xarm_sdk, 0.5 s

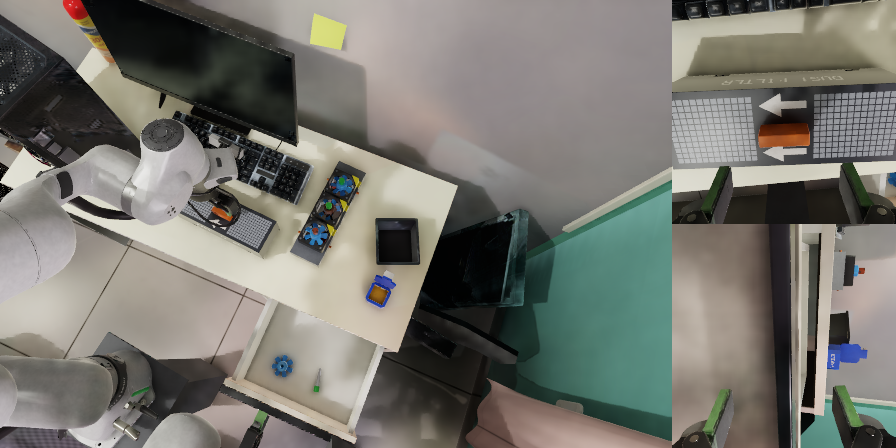R 86 -36 -35, 97 8 -21, 21 3 98, 72. L 467 288 159, -1 0 -100, 1 -100 0, 75. Camera 294 -122 1147, 26 13 -96, 47 -88 1
right.set_servo_cartesian([85.7, -35.8, -34.7, 102.2, 0.6, 95.1])
right.set_gripper_position(710)
left.set_servo_cartesian([466.7, 288.2, 158.7, -179.9, 0.4, 0.8])
left.set_gripper_position(748)

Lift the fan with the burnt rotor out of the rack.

right.set_servo_cartesian([85.7, -45.1, 44.4, 117.1, -0.8, 89.9])
right.set_gripper_position(335)
left.set_servo_cartesian([527.5, 196.5, 153.9, -180.0, 0.4, 1.3])
left.set_gripper_position(846)
